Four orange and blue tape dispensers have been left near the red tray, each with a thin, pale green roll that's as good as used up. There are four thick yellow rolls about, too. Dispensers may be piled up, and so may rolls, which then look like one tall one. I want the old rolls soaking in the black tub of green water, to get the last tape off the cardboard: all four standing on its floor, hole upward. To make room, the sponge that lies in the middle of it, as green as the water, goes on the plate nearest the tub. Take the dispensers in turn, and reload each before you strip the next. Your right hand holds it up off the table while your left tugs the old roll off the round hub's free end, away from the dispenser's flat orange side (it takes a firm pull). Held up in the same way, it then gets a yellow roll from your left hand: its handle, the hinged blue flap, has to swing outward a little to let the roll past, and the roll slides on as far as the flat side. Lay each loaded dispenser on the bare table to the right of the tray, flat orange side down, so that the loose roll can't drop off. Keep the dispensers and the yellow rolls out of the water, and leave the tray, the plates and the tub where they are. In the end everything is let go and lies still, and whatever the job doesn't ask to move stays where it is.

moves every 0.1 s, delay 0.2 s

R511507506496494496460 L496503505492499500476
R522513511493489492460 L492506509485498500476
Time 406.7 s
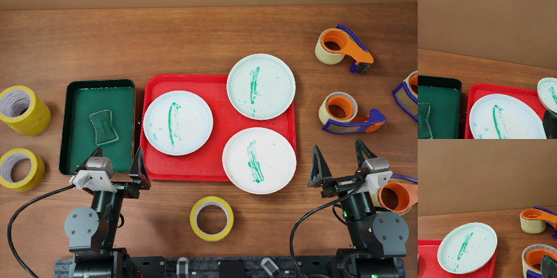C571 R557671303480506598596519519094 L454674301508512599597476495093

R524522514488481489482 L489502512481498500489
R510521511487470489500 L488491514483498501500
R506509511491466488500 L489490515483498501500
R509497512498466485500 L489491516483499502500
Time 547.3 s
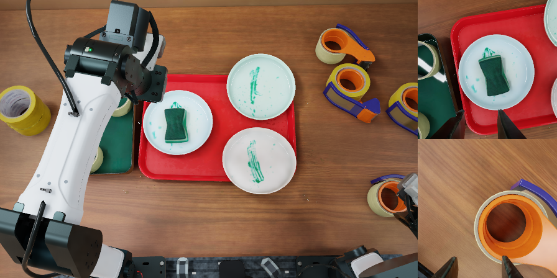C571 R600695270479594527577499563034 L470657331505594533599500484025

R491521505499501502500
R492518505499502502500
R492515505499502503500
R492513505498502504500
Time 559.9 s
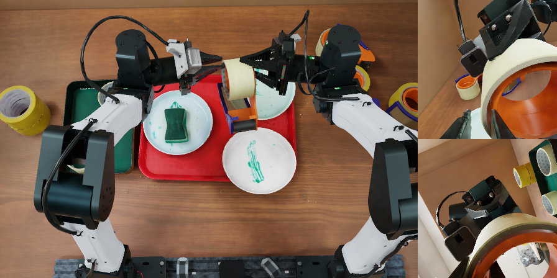C571 R515652346401501512496591460016 L500666345597506522520519404011

L500499500502500501495
L500499500502500501495
hold
hold
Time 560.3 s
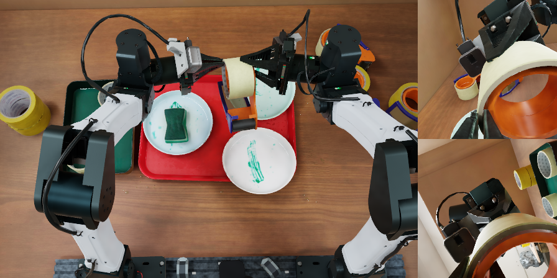C571 R515652346401501512496592460016 L500666345597506522520517403006

hold
hold
R500500499499499500519
R500500499499499500519
R500500499499499500515
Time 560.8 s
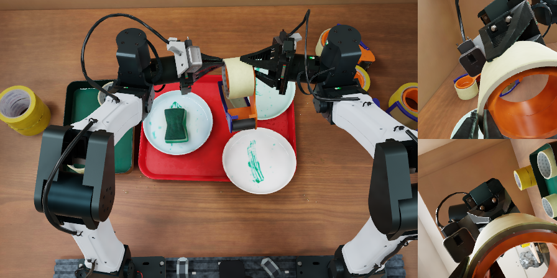C571 R515652346401501512496592460017 L500666346597507521520517404005

hold
L500499499496500499496
L500499499496500499496
R513498499 L500499499496500499496
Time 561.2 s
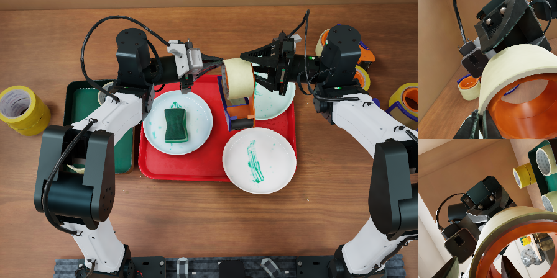C571 R515652346401501511496591458034 L500666346597507522520523405005

R525498497 L500499499497500499496
R534498494
R539499494504500500500
R527505492510498495500 L496502497494494502496
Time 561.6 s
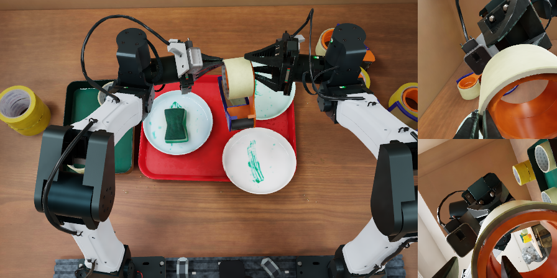C571 R519651345401501510496590457034 L500666346597507522521520404005

R514511490516497490500 L493505496489489506496
R504508491531495487526 L491504494488485508496
R502503494542495485526 L490496496493483509496
R502505497544495484512 L490496496493483510496
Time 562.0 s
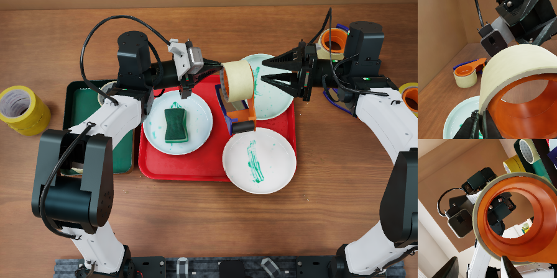C571 R526653342400506508501586448040 L499669345595515528527507404005

R503510497541495482500 L489501496491482511496
R503513498538495482500 L489503497491482511496
R502515497536495481500 L489504497490482511496
R501516495533495481500 L488504497489481510496
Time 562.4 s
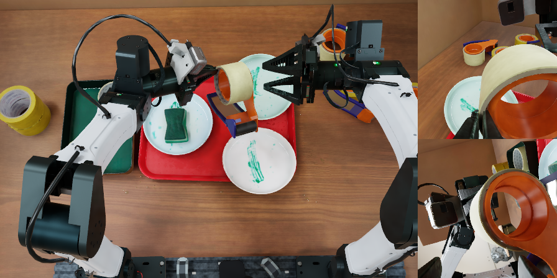C571 R526652337402517505515596476059 L497668342586530540543497410005

R501516494530495481500 L487503497488481510496
R501517493527495481500 L487503498488481510496
R501521492525495480500 L487501499488481509496
R502524490523495480500 L488496502490481509496
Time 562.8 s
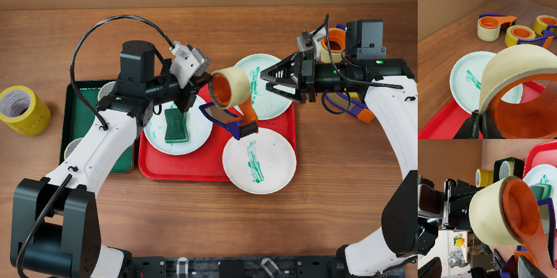C571 R525654333405531508531595507059 L495671338573549548560489421005

R503528488521496480500 L488489504491481509496
R504530488519496480500 L489485505493481509496
R503530489519496480500 L488485505493480508496
R504529490520496480500 L488487504492480508496
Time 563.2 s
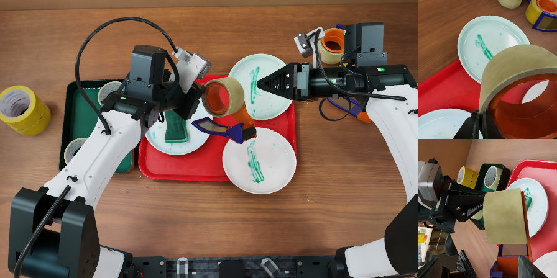C571 R525655329411543513545583532059 L493675335556568548575484436005

R504529490519497480500 L488488504492480508496
R505529490519497480500 L489489505492480508496
R505530490518497480500 L489493506491480508496
R506531490518497479500 L489498506489480509496
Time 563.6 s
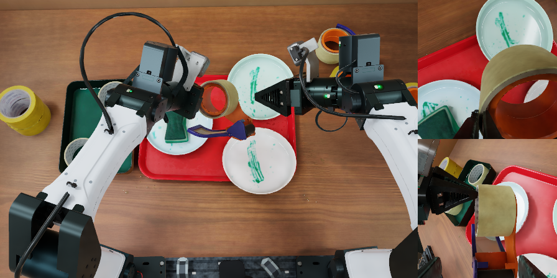C571 R524658325418553521555565552059 L491674334538580546587486454005

R506531490517497479500 L489504505488480509496
R507530491518498479500 L489505505488480509496
R507530491518498479500 L490504505488480509496
R508531491517498479500 L494501507493486506496
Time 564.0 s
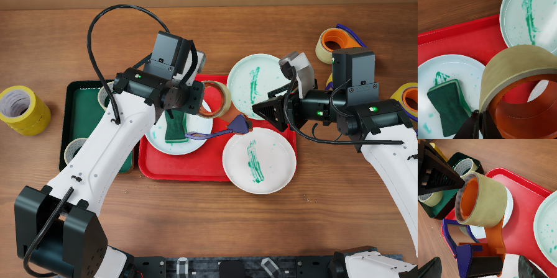C571 R523662321426560530561542567059 L489673333519590538596491473005

R508531491517498478500 L497499509499492503496
R509531492517499478500 L499498508501496501496
R509531492517499478500 L500498506
R510530493516499479500 L501498506
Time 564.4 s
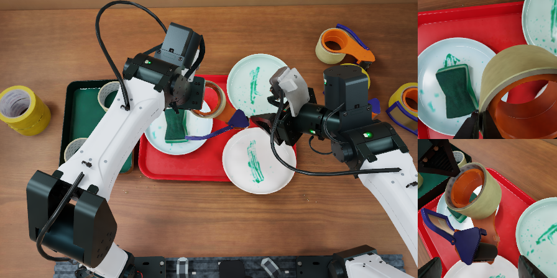C571 R523665318434563541563516576059 L488674333509594532599495487005

R510530494514500480500 L501499505
R510529495511501482500 L501500504
R510529495510501483500 L501501502
R510529495511501483500
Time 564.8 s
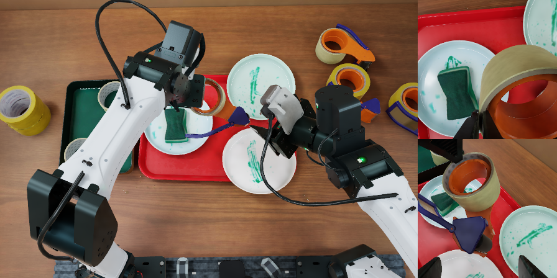C571 R523668315441562552560491579059 L488673334508594533599495489005

R510528495510501483500
R510527497505501486500
R510525500501502489500
R509524501499503492500
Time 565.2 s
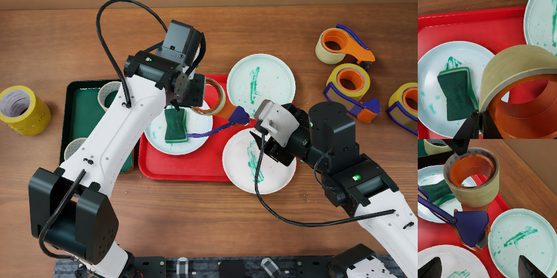C571 R524670314447560559557473578059 L488674335508594533599495489005

R508523500498503494500
R507524499497502494500
R507523498497502494500
R505519499497502495500
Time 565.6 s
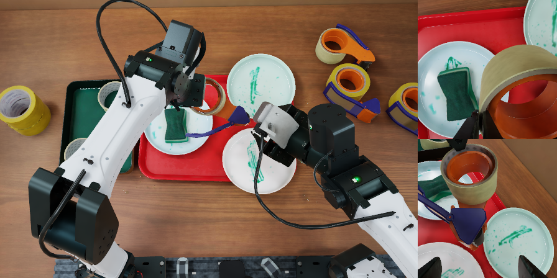C571 R524671314449561561556470577059 L488674335508594533599495489005

R503513500498501497500
R502508500
R501504500
hold
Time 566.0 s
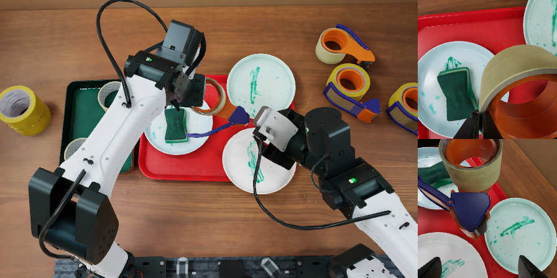C571 R526676313452564560556469577059 L488674335508594533599495489005

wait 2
R493507502501503501500
R487514505502507502500
R483521505500509502500
R486524507498512502500
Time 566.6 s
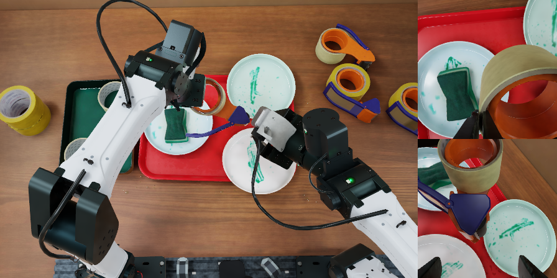C571 R524677314452562562556467576059 L488674335508594533599495489005

R493516506498511502500
R496513508498509502500
R496509511499506502500
R494509511499504502500
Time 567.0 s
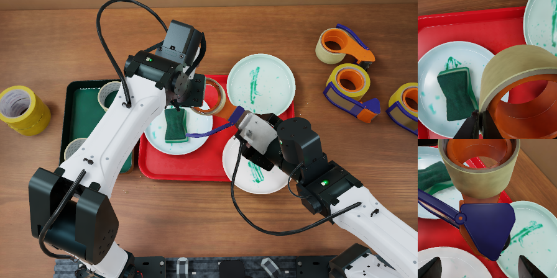C571 R518683316456561566561466572059 L488674335508594533599495489005

R494508509498503501500
R494504508
R494501508
R494495508501501503500
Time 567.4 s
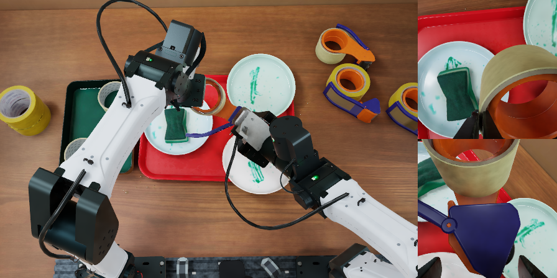C571 R517688319458562566563467570059 L488674335508594533599495488005

R493494508501501503500
R492494509501501503500
R492495510501501503500
R492491509501501503500
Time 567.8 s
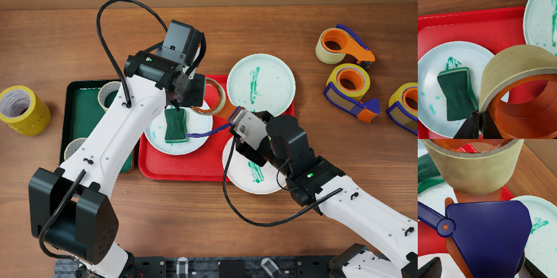C571 R516690320459563566563467571059 L488674335508594533599495488005

R493488508502501503500
R493486508502501504500
R494486507502501504500
R494485507502501504500
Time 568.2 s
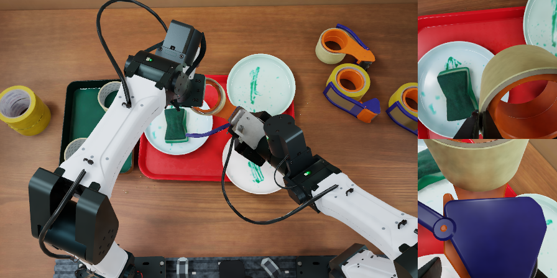C571 R516692320459564565563467571059 L488674335508594533599495488005

R494485507502501504500
R495488506502501503500
R496493503
R498497501500500501460
R499499500500500500460
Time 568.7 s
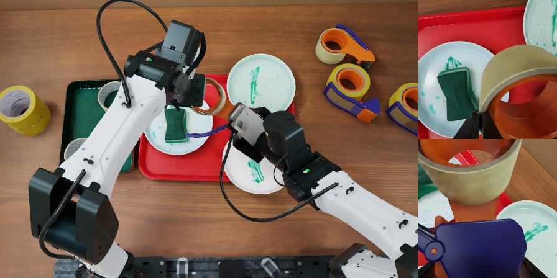C571 R515689322458562567564468570059 L488674335508594533599495488005

R500500500500500500461
R500500500500500500461
R500500500500500500461
hold
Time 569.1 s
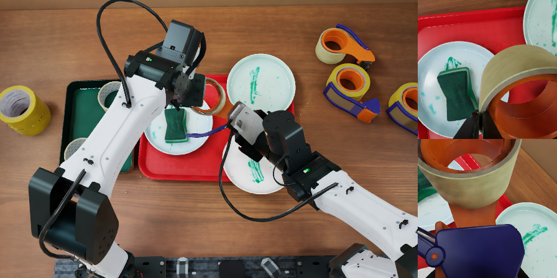C571 R514689322458561567564468570040 L488674335508594533599495488005

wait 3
R500500500499501499490 L498493501501501499496
R500500500498502497490 L496486501501501498496
R500500500497503496490 L494478502502502496496
R502502500497504495490 L493473502502503495496
R505506499496504493490 L495470501502503493496
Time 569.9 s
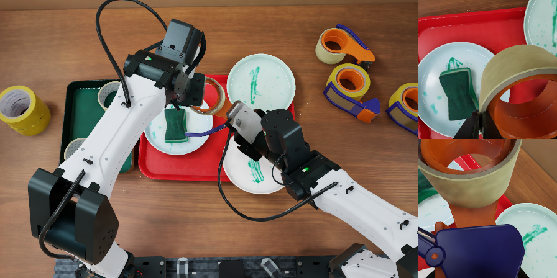C571 R514687323459562567564468569040 L487673335508594533599496488005

R508511499495505492490 L496468501503504492496
R511516498496505492490 L500473501503503492496
R513520498495506492490 L501473500503504492496
R515523497494506491490 L501473499503503492496
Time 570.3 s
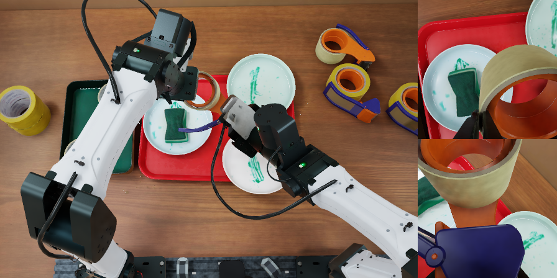C571 R511683323459562567565468569040 L484668336509594533599495487005

R516524497493506490490 L501472500504503491496
R516525497494505490490 L501474500504503492496
R508512497496502494490 L495474503505500494496
R504507497497501496490 L492474504506499496496
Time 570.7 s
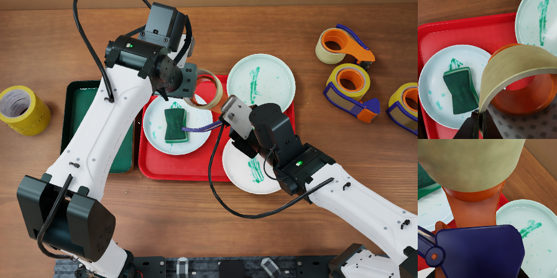C571 R513686323467567567567466567040 L485664335515594531598490484005

R501502499 L491477502504499497496
R499496501501500499490 L491481498503500497496
R499496502 L492484498503499497496
R499496501 L493488497
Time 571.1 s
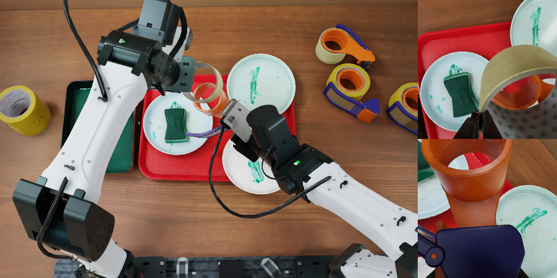C571 R515689322471571564566467568040 L485660337517592534598488483005

R500498501 L494488497
L494488497
L494488497
L494488497
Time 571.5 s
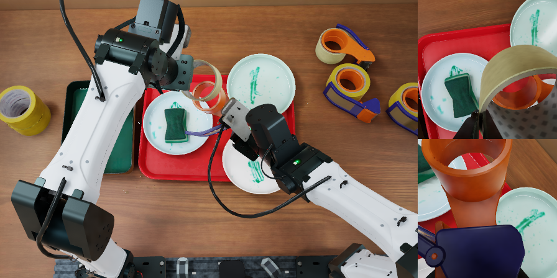C571 R514688322471571564566466567040 L484659337518592534598487483005

L495490497
L497494498
L499498498
hold
